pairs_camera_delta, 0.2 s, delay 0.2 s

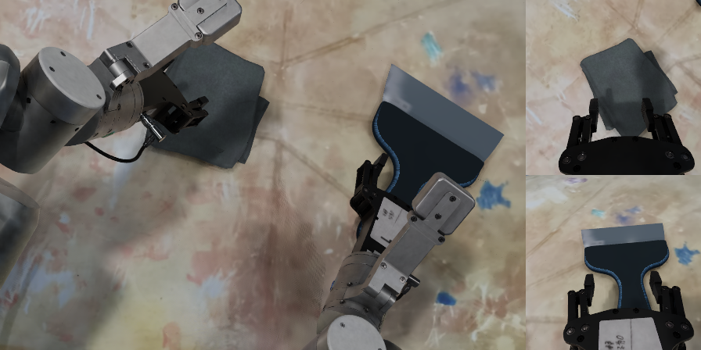R 154 11 905, 37 -62 70, 82 56 6, 64. L -86 -92 844, 31 -19 93, 65 76 -6, 48. Camera 848, 27 -30 -91

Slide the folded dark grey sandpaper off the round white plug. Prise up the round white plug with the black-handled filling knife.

R: position x=+0 y=-1 z=+0 rotation rx=-0.1 ry=+0.4 rz=-0.5 grip=-1 | L: position x=+13 y=+3 z=+11 rotation rx=+0.1 ry=+0.1 rz=+0.3 grip=-1
